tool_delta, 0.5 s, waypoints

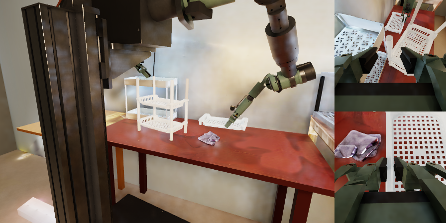R 365 357 1107, -48 85 23, 43 0 90, 13. L -128 87 1318, 70 71 -8, -11 0 -99, 46. Camera 429, 0 24 97, 100 -1 0

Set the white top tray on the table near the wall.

R476498535500500500487 L502501499500500501502
